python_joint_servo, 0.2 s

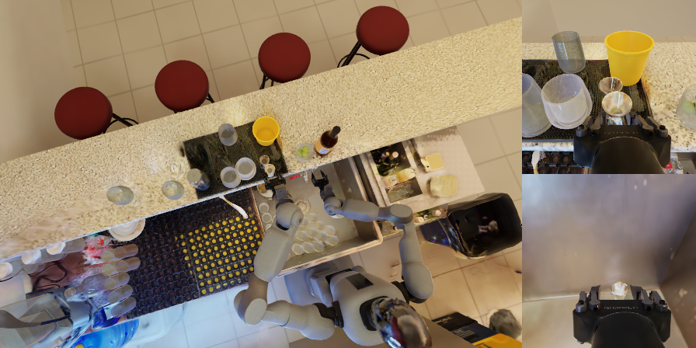R joints -10 68 -70 74 98 8 55, 658 -103 176, 79 -8 -61, -11 -99 0, 54. L joints -68 -43 92 -94 -150 32 -51, 670 229 694, 76 0 -65, 0 -100 0, 36. Camera 449 338 1949, 17 -5 -98, -29 -96 0
right.servo_j([-0.167, 1.190, -1.225, 1.287, 1.704, 0.140, 0.953])
right.gripper.move(0.054)
left.servo_j([-1.184, -0.747, 1.601, -1.636, -2.621, 0.563, -0.892])
left.gripper.move(0.036)

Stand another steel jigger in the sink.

right.servo_j([-0.112, 1.160, -1.194, 1.381, 1.766, 0.063, 1.017])
right.gripper.move(0.055)
left.servo_j([-1.226, -0.745, 1.589, -1.647, -2.661, 0.582, -0.927])
left.gripper.move(0.000)
